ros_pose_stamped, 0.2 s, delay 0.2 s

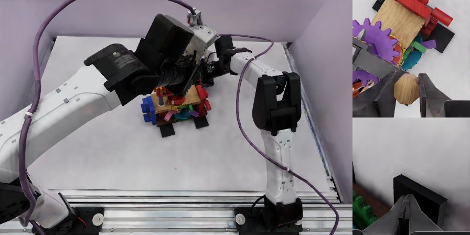R 488 -81 24, 13 73 -67, 25 -68 -69, 0. L 329 -39 272, 58 -51 -63, -66 -75 0, 19. Camera -2 3 704, 46 -3 -89, 0 -100 3
right_pose: {position: {x: 0.4882, y: -0.0807, z: 0.0243}, orientation: {x: -0.910, y: -0.090, z: -0.111, w: 0.388}}
right_gripper: {position: 0.0000}
left_pose: {position: {x: 0.3287, y: -0.0391, z: 0.2716}, orientation: {x: 0.846, y: -0.316, z: 0.402, w: 0.151}}
left_gripper: {position: 0.0186}

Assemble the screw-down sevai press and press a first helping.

right_pose: {position: {x: 0.4853, y: -0.0838, z: 0.0158}, orientation: {x: -0.918, y: -0.084, z: -0.104, w: 0.373}}
left_pose: {position: {x: 0.3303, y: 0.0068, z: 0.2685}, orientation: {x: 0.849, y: -0.319, z: 0.394, w: 0.149}}
left_gripper: {position: 0.0000}
